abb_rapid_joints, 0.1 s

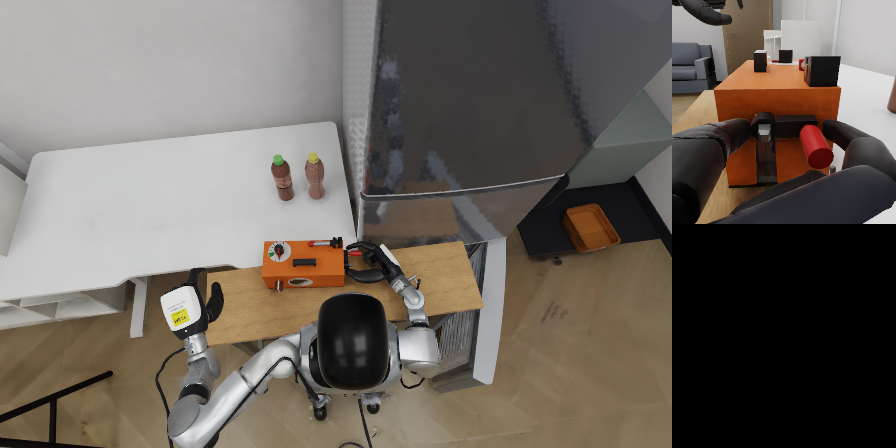R joints 6 -14 5 25 2 -28 27, 306 -22 81, 8 100 5, 100 -8 1, 64, tips -19 85 194, -20 163 201, -18 101 111, -37 101 107, -57 105 101. L joints 87 63 25 -21 4 -15 63, 210 354 221, 84 -22 -50, 54 48 69, 37, tips 10 95 192, 12 148 197, 12 102 112, 31 108 109, 50 113 101. Camera -112 24 1120, 46 -1 -89, -3 -100 -1
T_ROB_R: MoveAbsJ [5.7,-14.2,4.7,25.3,2.2,-28.4,27.4], vmax, fine, tool0;
T_ROB_R: g_MoveTo 64.5;
T_ROB_R: Set_thumb [-18.6,85.1,193.7];
T_ROB_R: Set_index [-20.4,162.7,200.7];
T_ROB_R: Set_middle [-18.4,100.5,111.2];
T_ROB_R: Set_ring [-37.5,101.3,107.1];
T_ROB_R: Set_little [-56.8,105.5,101.4];
T_ROB_L: MoveAbsJ [87.2,62.9,25.2,-20.7,4.3,-15.0,63.4], vmax, fine, tool0;
T_ROB_L: g_MoveTo 37.2;
T_ROB_L: Set_thumb [9.8,95.3,192.0];
T_ROB_L: Set_index [11.6,148.3,196.7];
T_ROB_L: Set_middle [12.3,102.0,112.2];
T_ROB_L: Set_ring [31.4,108.0,109.3];
T_ROB_L: Set_little [49.6,113.1,101.0];

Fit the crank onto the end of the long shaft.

T_ROB_R: MoveAbsJ [5.2,-16.5,3.3,27.6,5.1,-30.2,30.5], vmax, fine, tool0;
T_ROB_R: g_MoveTo 72.0;
T_ROB_R: Set_thumb [-18.6,85.8,193.5];
T_ROB_R: Set_index [-20.4,162.5,200.7];
T_ROB_R: Set_middle [-18.4,100.6,111.1];
T_ROB_R: Set_ring [-37.6,101.2,107.3];
T_ROB_L: g_MoveTo 42.0;
T_ROB_L: Set_thumb [9.8,95.8,191.8];
T_ROB_L: Set_index [11.6,147.6,196.5];
T_ROB_L: Set_middle [12.3,102.0,112.1];
T_ROB_L: Set_ring [31.4,108.0,109.2];
